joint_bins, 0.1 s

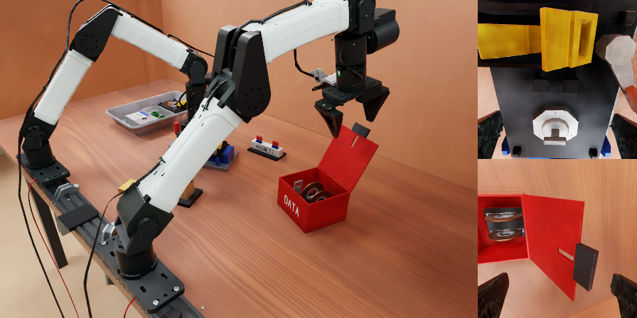R joints -13 136 149 -90 1 -85, 477 -365 213, 22 -7 -97, 92 -32 23, 91. L joints -30 129 97 -59 1 34, 372 46 39, 0 0 -100, -89 -46 0, 90. Camera -183 -695 521, 60 62 -50, 72 -70 0

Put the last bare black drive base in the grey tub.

128 128 128 128 128 128 254 128 128 128 128 128 128 255
